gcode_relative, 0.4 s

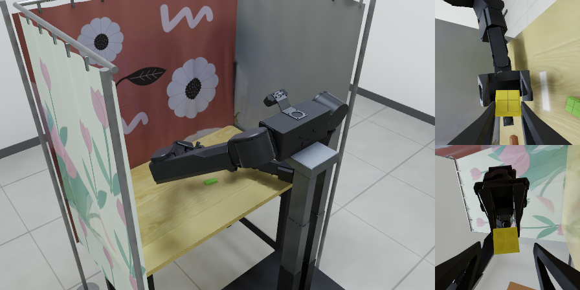R 386 26 141, 15 93 35, -12 36 -92, 63. L 398 60 156, -51 -78 -36, -1 42 -91, 30. Camera -789 1011 1269, 64 -52 -56, -64 -77 0

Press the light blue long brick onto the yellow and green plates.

T1 G91 G1 X4.7 Y-25.2 Z-11.8 A-5.9 B-0.4 C-3.1 S64.7
T2 G91 G1 X7.0 Y12.9 Z-6.5 A3.3 B5.2 C4.4 S0.0
